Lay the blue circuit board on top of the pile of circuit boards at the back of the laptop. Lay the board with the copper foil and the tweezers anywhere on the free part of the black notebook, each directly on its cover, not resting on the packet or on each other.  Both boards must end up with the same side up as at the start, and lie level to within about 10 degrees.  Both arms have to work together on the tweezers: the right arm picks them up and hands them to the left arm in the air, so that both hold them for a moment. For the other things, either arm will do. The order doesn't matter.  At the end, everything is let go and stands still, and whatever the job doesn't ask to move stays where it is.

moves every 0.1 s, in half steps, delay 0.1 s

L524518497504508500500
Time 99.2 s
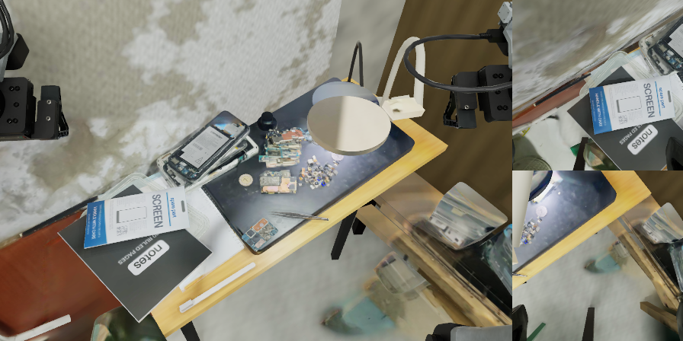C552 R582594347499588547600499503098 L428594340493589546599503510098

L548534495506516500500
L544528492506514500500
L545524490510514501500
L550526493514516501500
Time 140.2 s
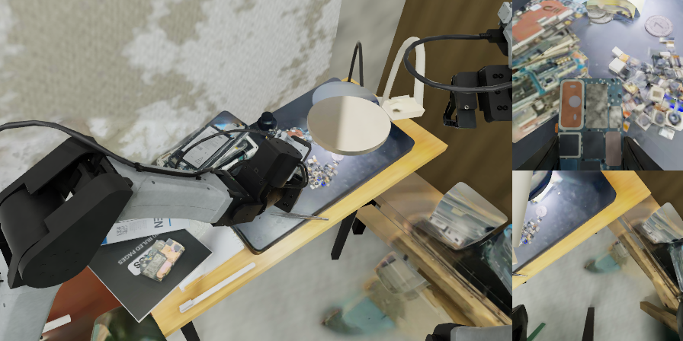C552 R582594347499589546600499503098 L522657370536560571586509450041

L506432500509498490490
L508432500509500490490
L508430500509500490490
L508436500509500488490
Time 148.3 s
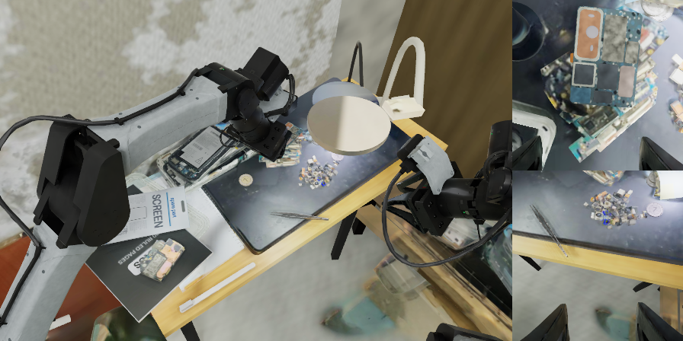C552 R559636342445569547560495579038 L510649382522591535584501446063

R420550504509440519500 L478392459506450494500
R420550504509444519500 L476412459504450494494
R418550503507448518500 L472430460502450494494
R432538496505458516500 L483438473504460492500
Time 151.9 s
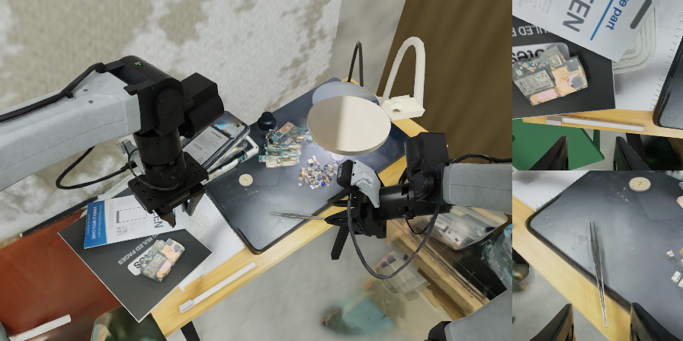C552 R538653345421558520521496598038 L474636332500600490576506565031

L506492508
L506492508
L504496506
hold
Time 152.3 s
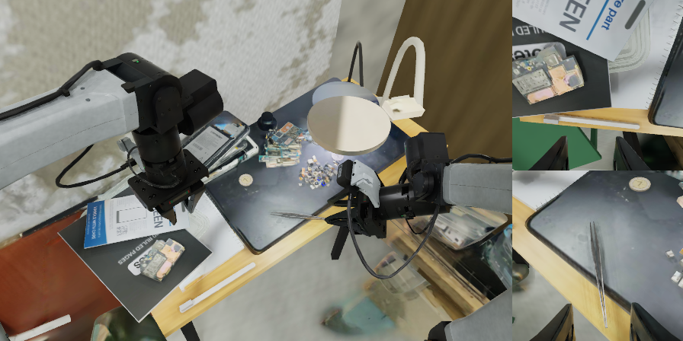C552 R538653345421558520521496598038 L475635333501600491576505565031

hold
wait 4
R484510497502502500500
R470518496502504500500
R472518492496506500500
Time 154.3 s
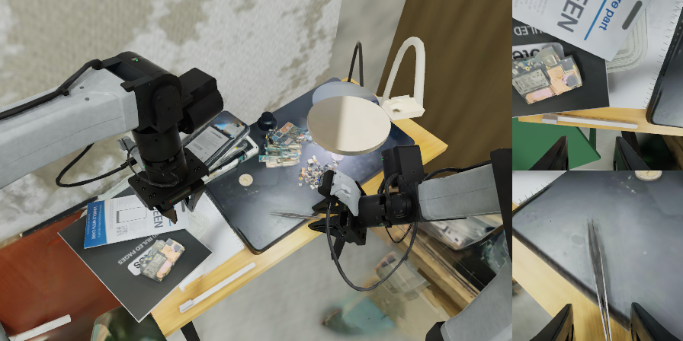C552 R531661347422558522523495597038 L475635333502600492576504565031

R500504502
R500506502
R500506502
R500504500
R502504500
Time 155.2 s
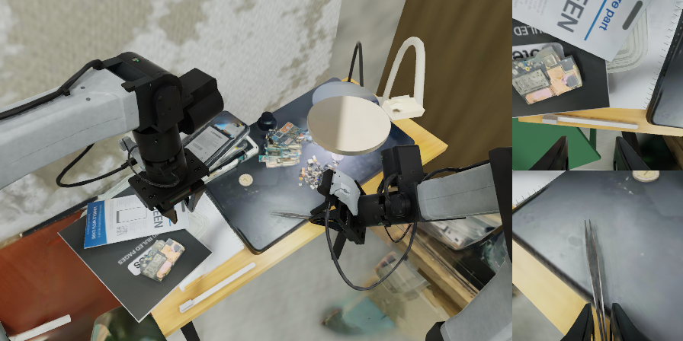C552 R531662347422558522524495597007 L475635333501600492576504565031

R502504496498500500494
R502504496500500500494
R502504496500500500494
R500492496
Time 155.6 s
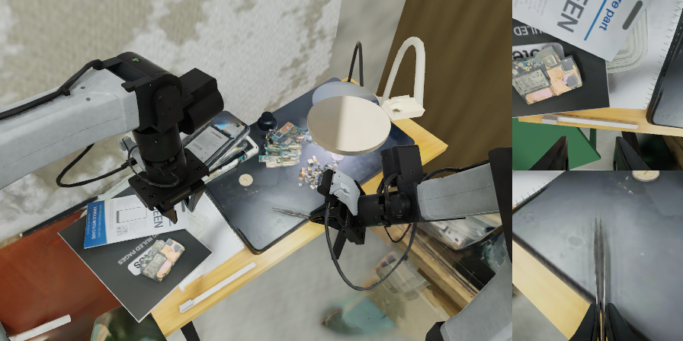C552 R531662347421558522524495597007 L475635333501600492576504565031

R498480496
R490458493
R480438493
R482442501508500500494
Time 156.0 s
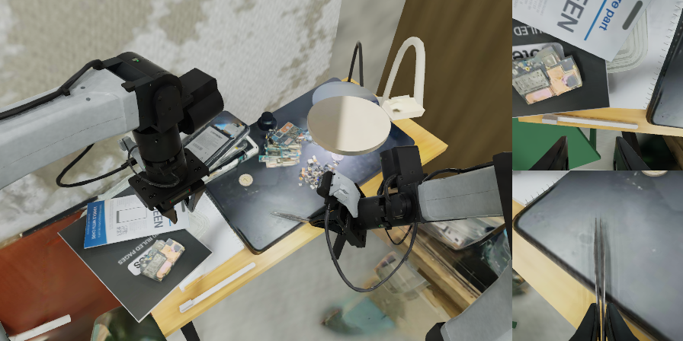C552 R530659344423561519524499597007 L475635333501600492576504565031

R487452511510500503494
R493464516510500505494
R493466518512500505494
R493464518512498507494
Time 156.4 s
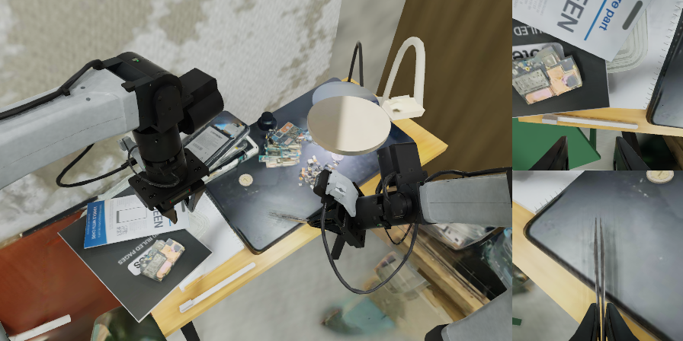C552 R530659343424562520525500597007 L475635333501600492576504565031

R493464516512498507494
R493466516512498507494
R493472514510498507494
R493478512506498504494
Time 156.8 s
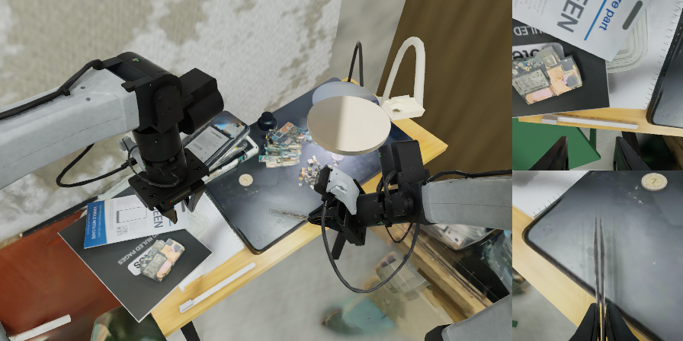C552 R529656344423560522525496597007 L475635333501600492576504565031

R496486506
R496492502
hold
hold
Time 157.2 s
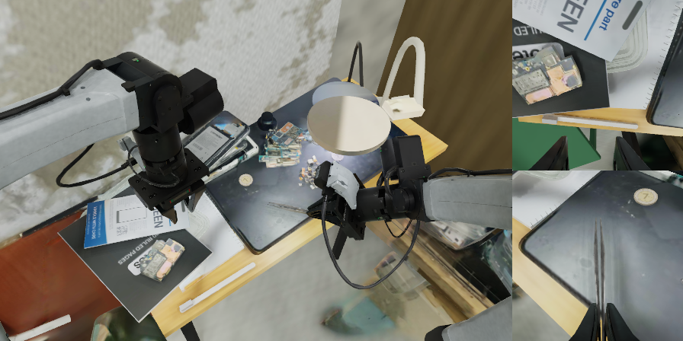C552 R529654345422559523524495597007 L475635333501600492576504565031

hold
hold
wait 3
R477498485500510502494
R454494467500520504494
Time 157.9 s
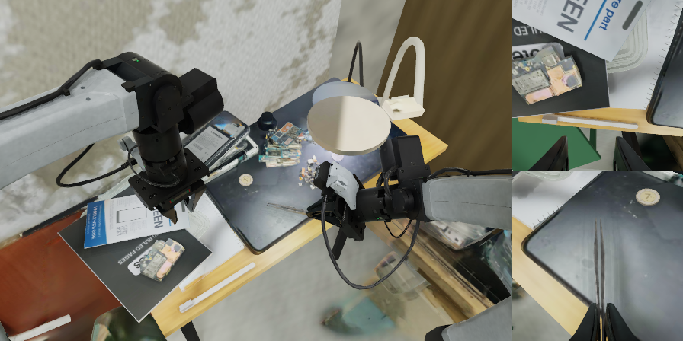C552 R527653346422557524524493597007 L475635333501600492576504565031

R443502445492530506494
R449520439480540503494
R459528450476548501494
R464526458478552499494
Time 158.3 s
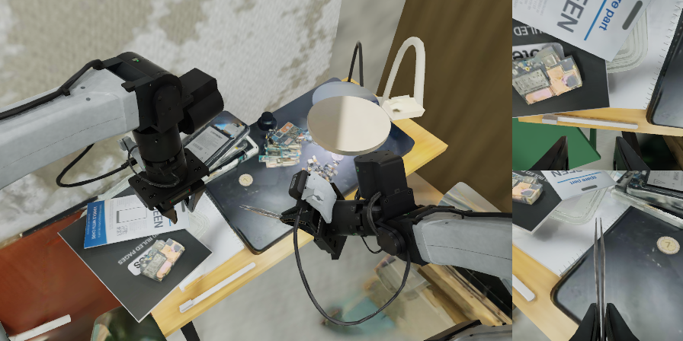C552 R512647336419551531530491595007 L475635333501600492576504565031

R466524466480556497494
R469522474484558497494
R473518480490560497494
R475516485492562498494
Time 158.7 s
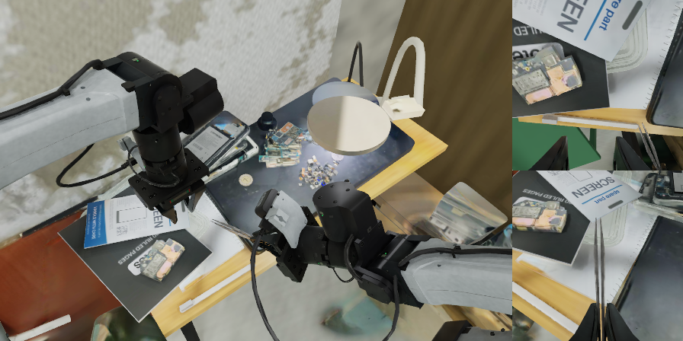C552 R500646325423552538543498590007 L475635333501600492576504565031

R475510489496562498494
R472500502500560500494
R471488514504558502494
R477486521506552502494
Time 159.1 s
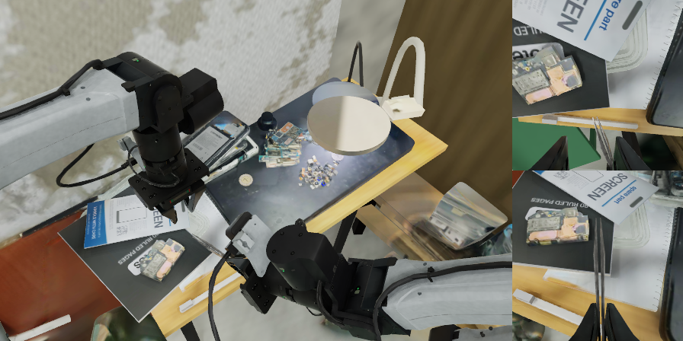C552 R490646318433554551560500580007 L475635333501600492576504565031

R485490521506544502494
R493494522506536500494
R497496526506530500494
R496498530506524498494
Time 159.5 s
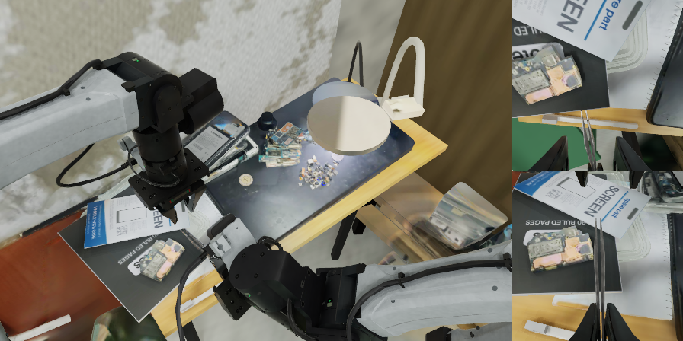C552 R486645318438553558568500573007 L475635333501600492576504565031

R496500530506520498494
R495502526504516496494
R495502524504514496494
R495502524506514496494
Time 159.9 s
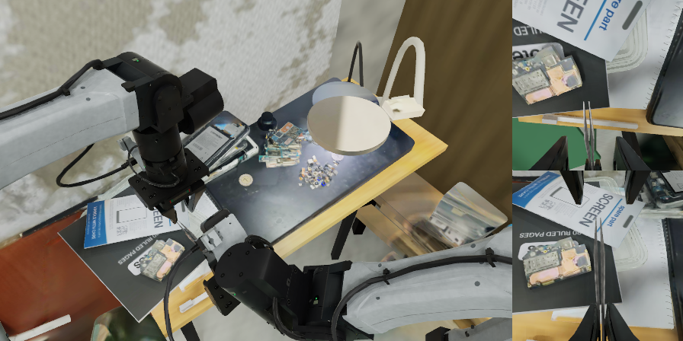C552 R484644320440552561571501570007 L475635333501600492576504565031

R497504524506514496494
R501506520506512496494
R505506518504510496494
R507506516504510496494
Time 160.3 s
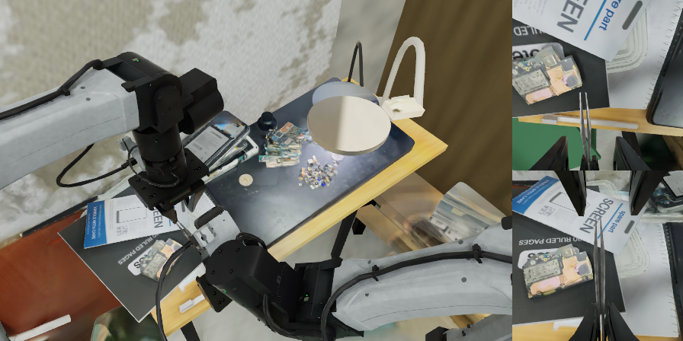C552 R482643321441552561572501569007 L475635333501600492576504565031

R507504516506510496494
R509506517506510494494
R509508515504510494494
R507504512504508496494
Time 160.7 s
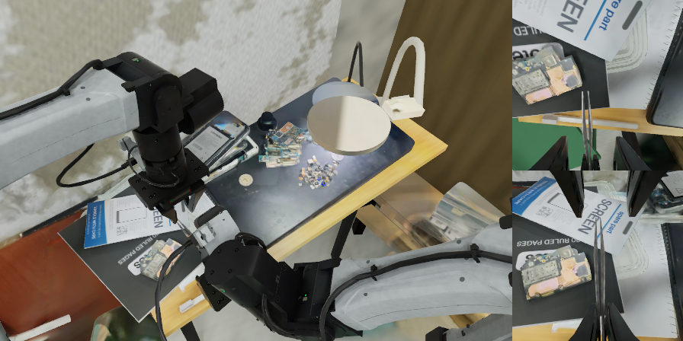C552 R482644321442552563574500568007 L475635333501600492576504565031

R505502510504506498494
R504500506
R502500504
hold
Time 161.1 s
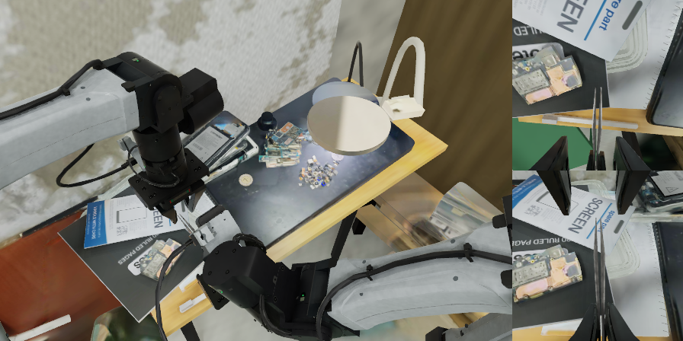C552 R483644323445552565575498566007 L475635333501600492576504565031

hold
hold
hold
hold
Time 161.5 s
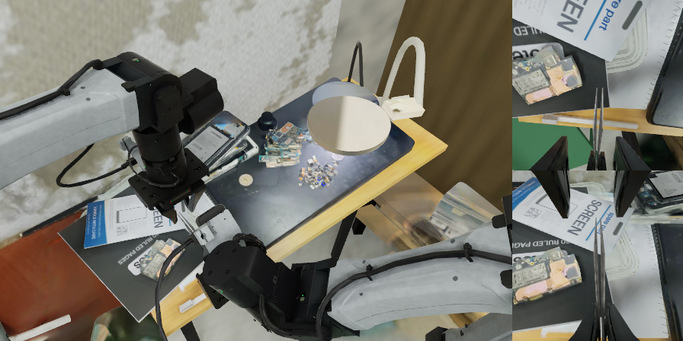C552 R483644323445551566576498566007 L475635333502600492576504565031

L504514502
L508526504
L508534500
L500538492
L497538488496500506500
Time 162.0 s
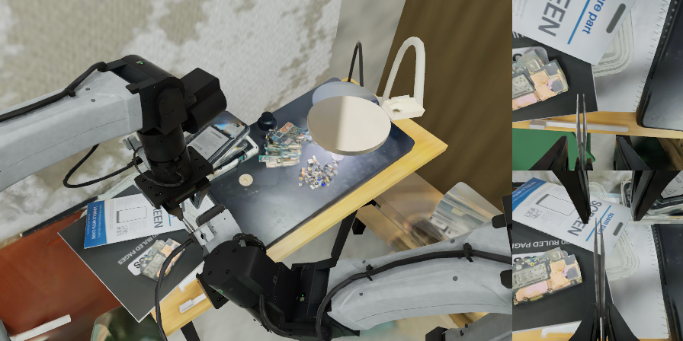C552 R483644323445551566576498566007 L477637335504600494576501565031

L497534486496500506500
L497532484496500506500
L497530484494500504500
L495532484494500504500
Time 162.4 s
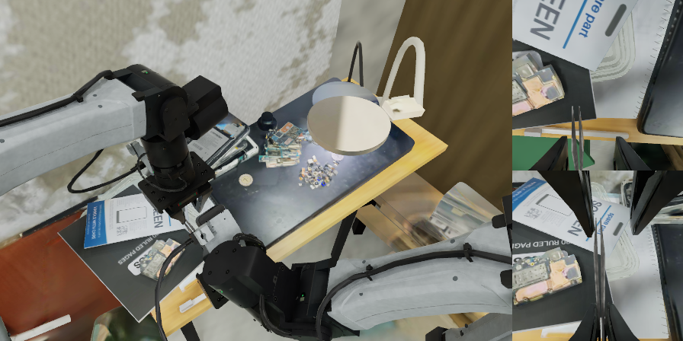C552 R483644323445551566576498566007 L477641336504600495576501565031

L495530484494500506500
L495526482494500506500
L497520484496500504500
L495516484496500504500
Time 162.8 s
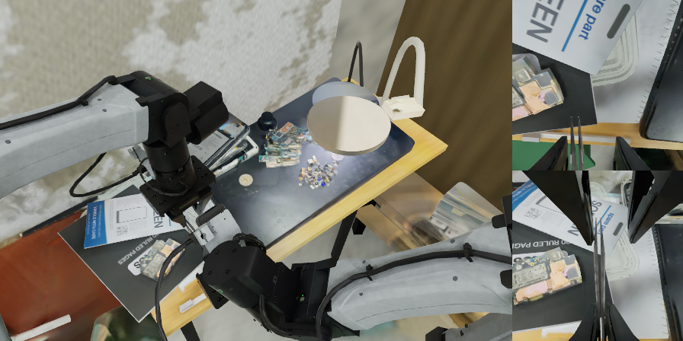C552 R483644323445551566576498566007 L477643336504600494576501565031

L495514484494500504500
L495512484494500504500
L497512484496500504500
L497510486496500504469
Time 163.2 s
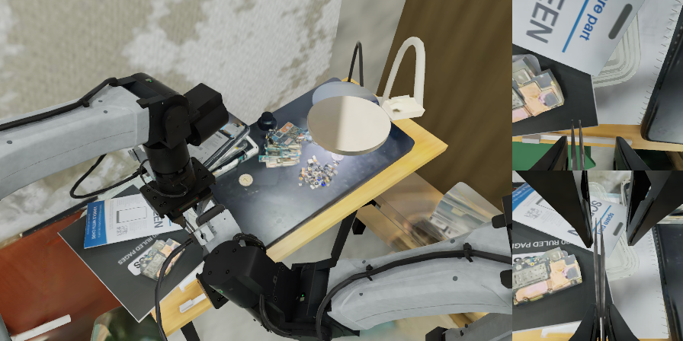C552 R483644323445551566576498566007 L476644335503600493576502565031

L496506492498500502469
L502502496500500500491
L502502496500500500494
L502500498500500500494
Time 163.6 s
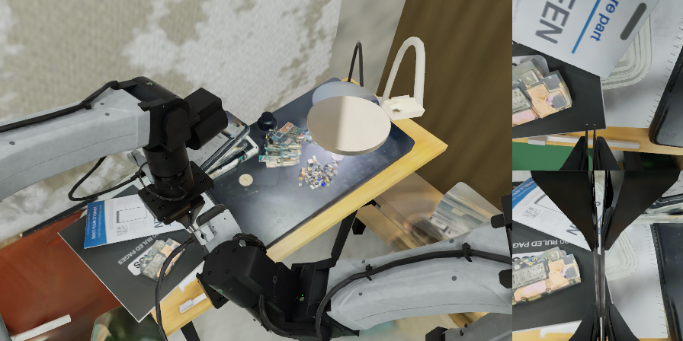C552 R483644323445551566576498565007 L476644334502600492576504565007

L502500498500500500494
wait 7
R500498500500500500524
R500498498500500500524
R500498498500500500516
L494500506
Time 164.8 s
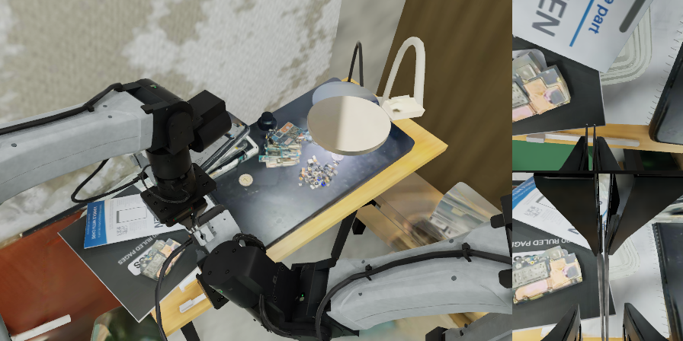C552 R483644323444552565575498566029 L477644333502600492576504565007

R515484487 L494500506
R527470473 L496500504
R544458458 L470504490498496500494
R561462455 L445510481496494498494
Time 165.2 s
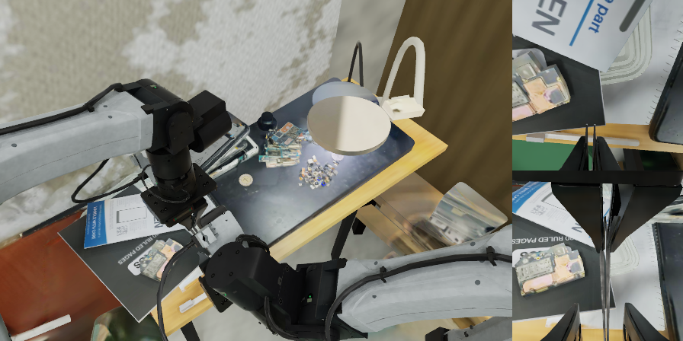C552 R487639317443552563573497568029 L475647332501600490575506566007

R556480467500506502500 L441502481496492496494
R551490475500508502500 L439490483500492492494
R553498475500510500500 L437492479500494492494
R560500473500510498500 L424498470496494492494
